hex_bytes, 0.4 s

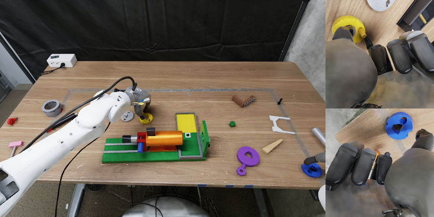R 505 583 279, 0 100 0, -94 0 -33, 71, tips -67 -126 229, -64 -210 228, -27 -140 130, -8 -146 122, 9 -152 116. L -96 618 524, -16 99 5, 12 -3 99, 23, tips -58 155 217, -58 187 217, -28 152 127, -8 158 118, 9 162 111. Camera 642, -1 74 67, 100 2 0

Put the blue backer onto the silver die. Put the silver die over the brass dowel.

8008008008008008003D18008008008008008008008008008008008008008008007FE8007F27FC8007FFBDE800800800800800800800800800800800800800800800
